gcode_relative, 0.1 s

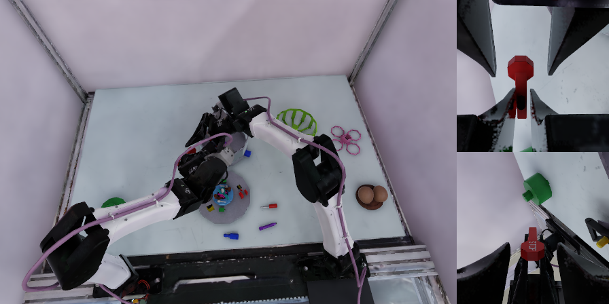R 364 91 159, -3 85 -52, -29 -51 -81, 47. L 332 115 157, 91 11 -40, -29 -50 -81, 11. Camera -91 5 923, 49 -2 -87, -7 -100 -1

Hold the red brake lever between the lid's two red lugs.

T1 G91 G1 X0.4 Y0.2 Z0.2 A0.0 B0.0 C0.0 S47.3
T2 G91 G1 X0.0 Y0.0 Z0.0 A0.0 B0.0 C0.0 S0.0
